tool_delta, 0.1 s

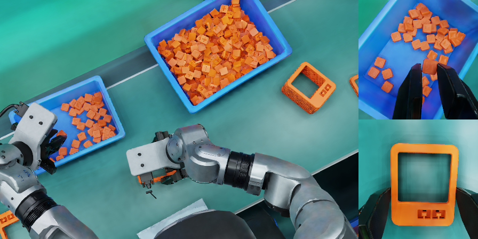R -38 1015 118, -35 93 -10, -24 1 97, 63. L -229 948 161, 39 81 44, 83 -9 -55, 16. Camera 1029, 0 98 20, 100 0 0

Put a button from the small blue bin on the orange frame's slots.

R501499501501500500489 L495527490507499506485
